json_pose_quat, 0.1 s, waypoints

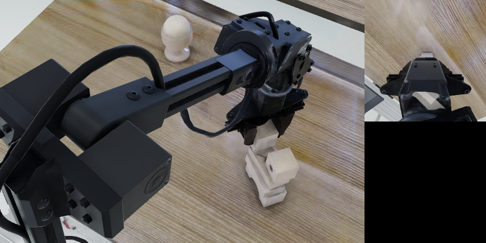R 301 -59 100, -1 0 -100, 78 -63 -1, 29. Camera -12 -130 602, 46 27 -85, 51 -86 0
{"arm": {"position": [0.301, -0.059, 0.100], "rotation": [0.003, -0.903, -0.429, 0.006], "gripper": 0.029}}

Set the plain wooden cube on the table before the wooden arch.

{"arm": {"position": [0.301, -0.057, 0.104], "rotation": [-0.002, -0.901, -0.434, 0.000], "gripper": 0.017}}
